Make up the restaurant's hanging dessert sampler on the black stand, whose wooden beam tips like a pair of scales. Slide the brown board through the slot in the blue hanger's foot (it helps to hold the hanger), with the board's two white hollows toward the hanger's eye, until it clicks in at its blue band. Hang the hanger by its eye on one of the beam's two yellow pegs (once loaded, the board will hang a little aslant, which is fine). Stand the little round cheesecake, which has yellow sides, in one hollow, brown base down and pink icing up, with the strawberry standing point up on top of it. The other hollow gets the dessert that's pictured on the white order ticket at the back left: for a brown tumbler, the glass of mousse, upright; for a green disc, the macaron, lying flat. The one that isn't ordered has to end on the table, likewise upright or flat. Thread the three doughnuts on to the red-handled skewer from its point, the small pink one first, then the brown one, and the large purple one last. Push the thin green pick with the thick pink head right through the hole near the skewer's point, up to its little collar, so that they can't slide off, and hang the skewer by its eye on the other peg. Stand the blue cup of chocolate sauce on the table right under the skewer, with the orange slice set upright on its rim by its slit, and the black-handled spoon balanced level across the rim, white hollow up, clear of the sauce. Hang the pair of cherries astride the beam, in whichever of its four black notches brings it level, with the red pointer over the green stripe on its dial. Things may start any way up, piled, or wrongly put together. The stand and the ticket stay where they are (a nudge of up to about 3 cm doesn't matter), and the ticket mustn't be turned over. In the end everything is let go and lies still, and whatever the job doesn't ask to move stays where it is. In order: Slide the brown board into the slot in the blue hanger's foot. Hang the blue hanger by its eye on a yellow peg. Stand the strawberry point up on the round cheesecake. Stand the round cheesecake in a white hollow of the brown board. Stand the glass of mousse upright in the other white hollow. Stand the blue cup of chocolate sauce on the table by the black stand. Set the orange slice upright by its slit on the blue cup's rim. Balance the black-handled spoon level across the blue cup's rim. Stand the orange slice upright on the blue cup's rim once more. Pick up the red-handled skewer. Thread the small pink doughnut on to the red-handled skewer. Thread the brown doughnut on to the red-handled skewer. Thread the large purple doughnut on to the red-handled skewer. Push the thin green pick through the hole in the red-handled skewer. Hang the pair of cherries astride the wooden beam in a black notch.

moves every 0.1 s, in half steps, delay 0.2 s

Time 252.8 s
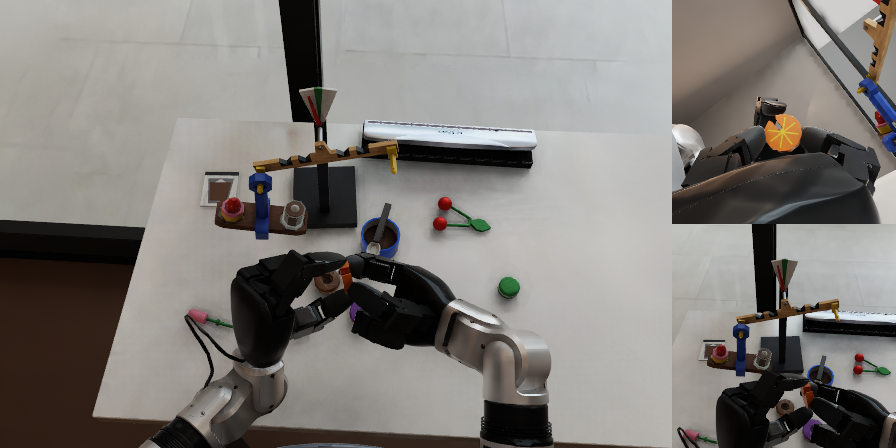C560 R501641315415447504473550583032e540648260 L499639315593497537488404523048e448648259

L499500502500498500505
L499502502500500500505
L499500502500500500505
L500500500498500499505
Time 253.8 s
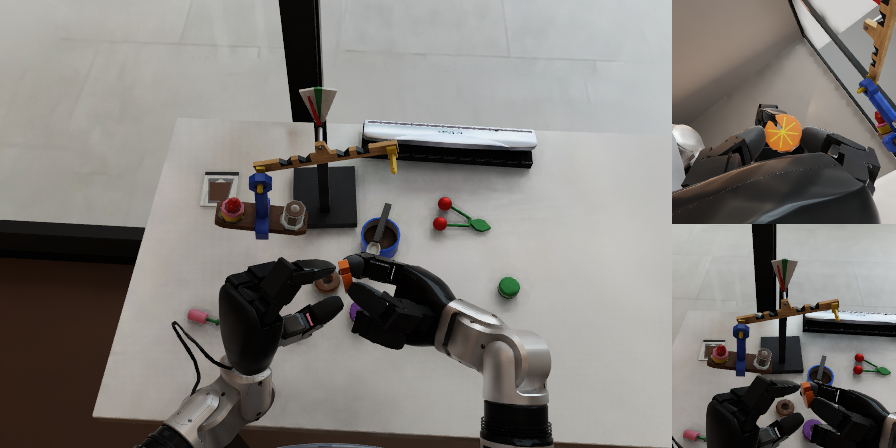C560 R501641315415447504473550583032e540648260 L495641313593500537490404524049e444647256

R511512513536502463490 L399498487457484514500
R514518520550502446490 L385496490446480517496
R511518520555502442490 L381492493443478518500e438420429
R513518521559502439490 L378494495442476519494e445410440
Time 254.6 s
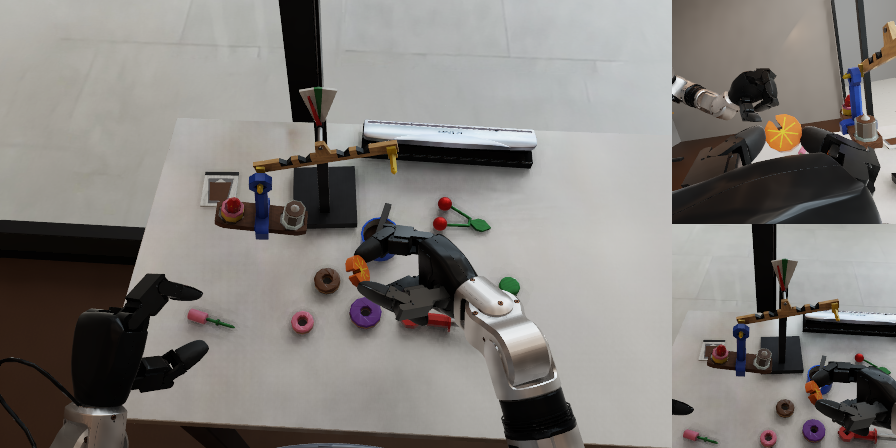C560 R505646320401491493491520597032e549646262 L461645305582540541500429570047e424626235

R519518527561504436490 L372492501447474522494
R519516527563504437490 L370490505449474523492
R520516528563504437490 L370490505451474524494
R522516527561504436490 L385488507459478522494
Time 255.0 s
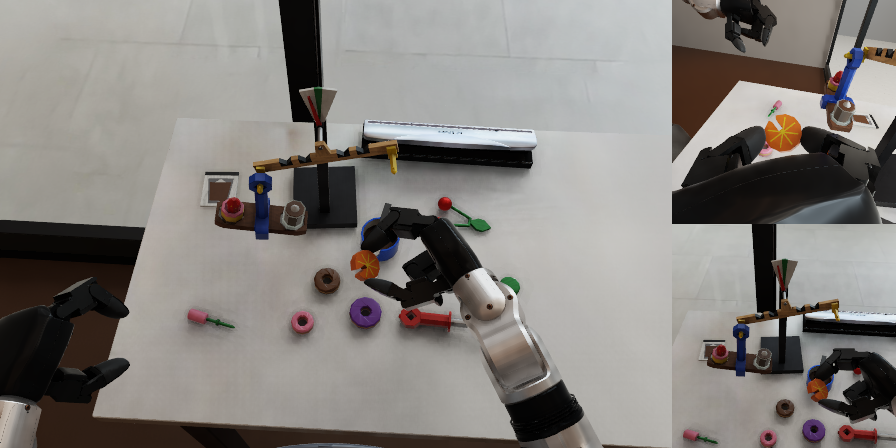C560 R508649324404529497493489599032e554643263 L440647302570565529498461592040e420607233

R523516528561504436490 L399490506467480520500
R523518528561504436490 L436490506483486513500
R522516529561504436490 L461490507493490508500
R522516529562504434490 L480490507501494503500
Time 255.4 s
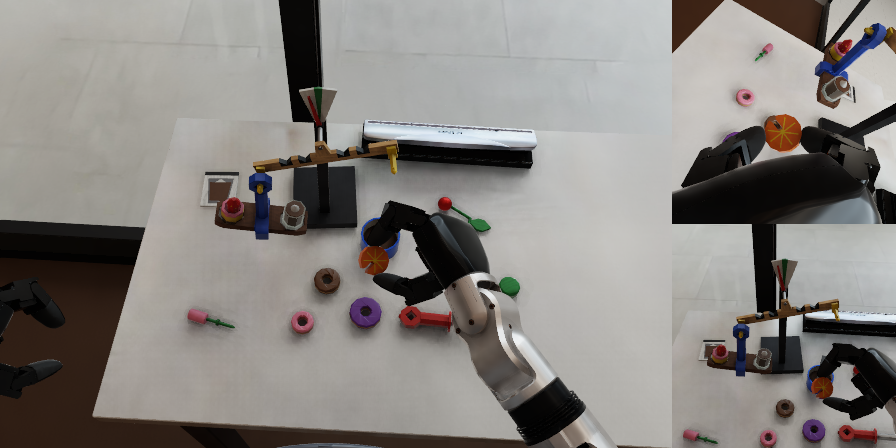C560 R511653328424563516483457588032e557641263 L422648301558580513491490599034e419600235

R523516528562504434490 L483490506502494504500
R525516529562506434490 L484490507505494503500
R527514530562506434490 L484490507505494503500
R527514530562506434490 L484490507503496502500
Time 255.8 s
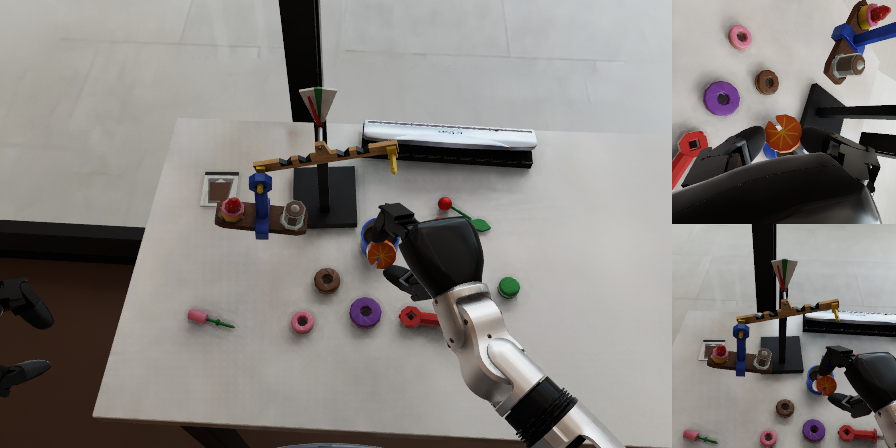C560 R514656332450576541464439570032e558640265 L420648301557581512489493599033e419599236

R525514529562504434490 L485490505503496502500
R525514529562504434490 L487490506
R525514529561506436490 L487490506505496503500
R519508518541504457490 L487490506503496502500
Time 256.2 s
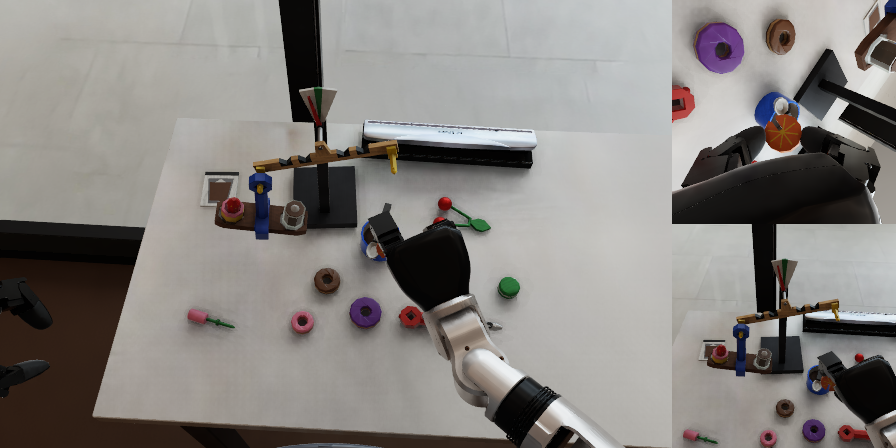C560 R516659336475573564444435551032e557640267 L420648301557582512489493599033e419599236

R515500511523502476490 L487490506503496502500
R510492506510502492490 L486490508505496503500
R508492507508502495490 L487490506505496503500
R508490507506502497490 L487490506505496503500
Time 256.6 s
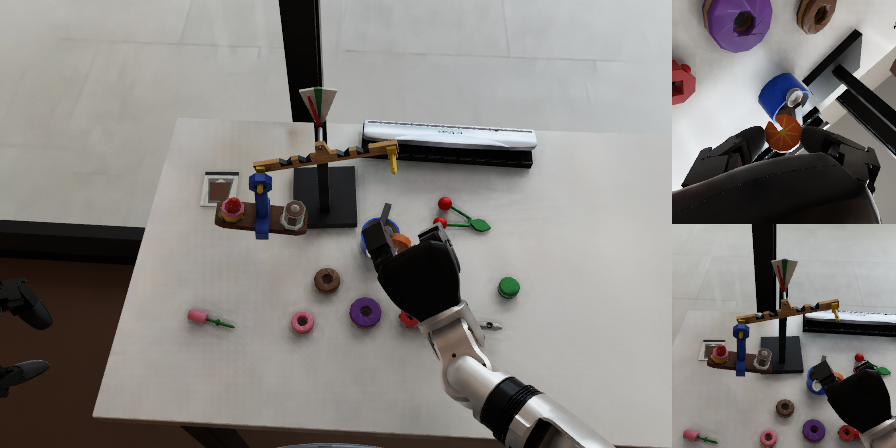C560 R518662338493559580428441536032e553641269 L420648300557581512489493599033e419599235

R508490507506502497490 L487490506503496502500
R506490506 L486490508503496502500
R506490506 L487490506503496502500
R506490506 L487490506503496502500
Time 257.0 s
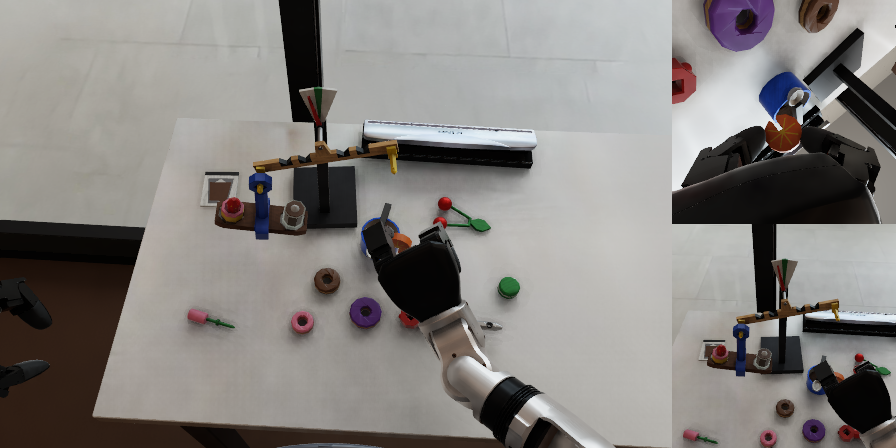C560 R519662338493559581427442536032e553641269 L420647301557581512489493599033e419599235

R506490506 L487490506503496502500
R506490506 L487490506505496503500
R506492506 L486490508505496503500
R506492506 L486490508505496503500
R506492506 L487490506503496502500
R506494506 L487490506503496502500
R506494506 L487490506503496502500
R505494503 L486490508505496503500
R505494503 L486490508505496503500
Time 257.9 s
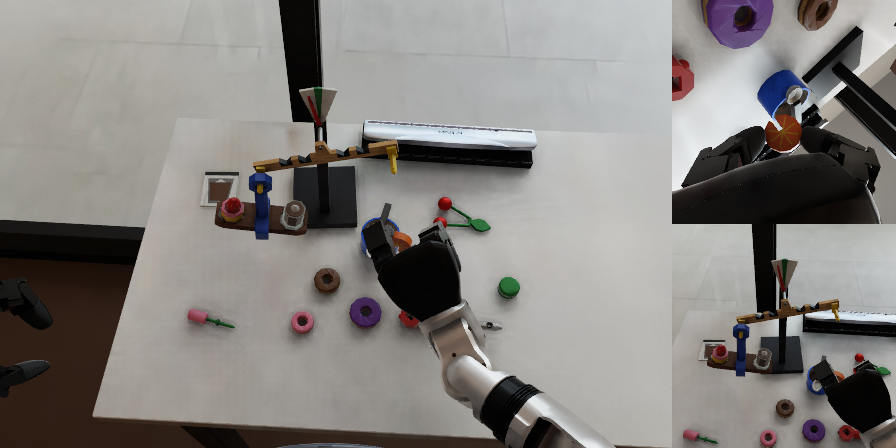C560 R519662339494558581427442535032e553641269 L420647300557581512489493599033e419600235

R503494502 L486490508505496503500
R505496503 L487492506502496504500
R505496503 L487490506502494504500
R505496503 L488492505
R505496503 L490492506
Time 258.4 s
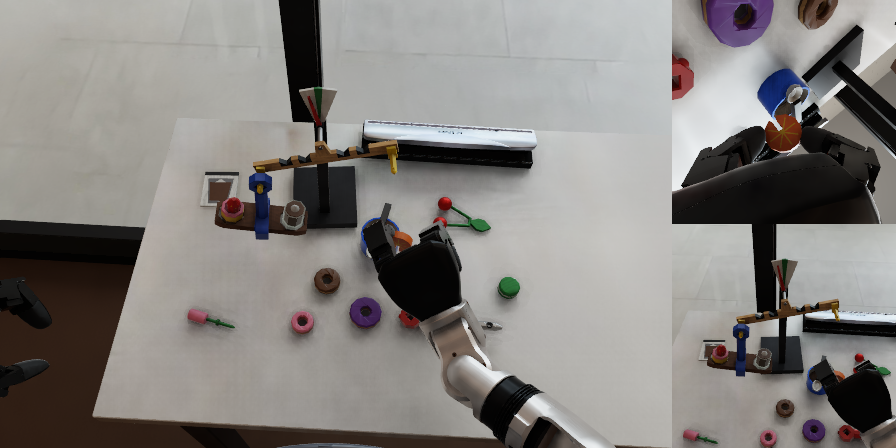C560 R519662339494557582427442535032e553641269 L419647301557582512489493599033e419600235

R505496503 L492494505
R505496503 L491494504
R505496503 L492494505
R504500509 L494494503
R501502514502502497490 L495494504
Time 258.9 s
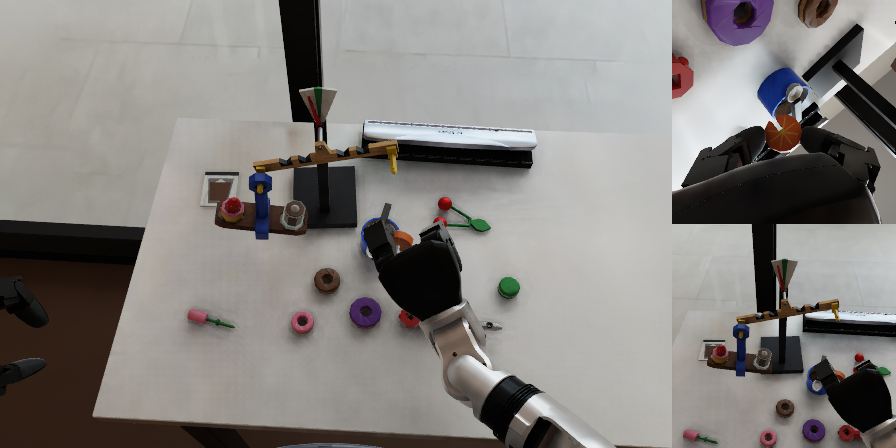C560 R519662339494557582427442535032e553641269 L419647301556582513488493599033e419599235

R500506516 L495494504
R500508516502500497490 L494494503503498502500
R500510516 L494492503
R500510516501500498490 L494492503
